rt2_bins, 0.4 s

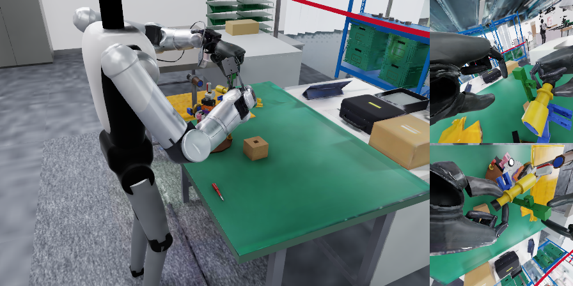R 428 -109 265, -16 84 -52, 98 19 1, 14, tips 63 135 58, 40 128 140, 26 99 68, 2 107 72, -20 113 68. L 474 -31 311, 15 -38 -91, -22 89 -41, 40, tips 54 -121 96, 5 -136 149, -8 -97 68, -29 -99 69, -49 -97 67. Camera -161 -1176 768, 38 77 -51, 90 -44 0

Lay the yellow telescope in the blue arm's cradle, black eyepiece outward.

0 128 128 128 128 128 128 255 128 128 128 128 128 128 128 128 128 128 128 128 128 128 128 128 126 128 129 125 127 135 128 128 128 128 128 128 128 128 128 128 128 128 128 128 128
